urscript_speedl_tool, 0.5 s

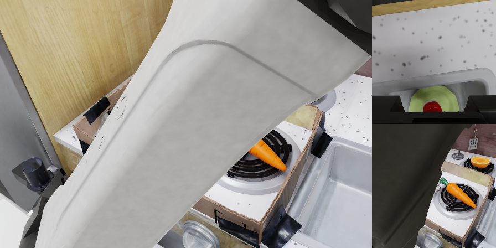R 298 355 158, 17 97 -18, -66 -2 -75, 27. Camera 340, -4 65 76, 100 7 0

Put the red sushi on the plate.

speedl(in_tool([-0.003, 0.002, 0.005, -0.01, -0.01, -0.01]), a=5)
rq_move(255)
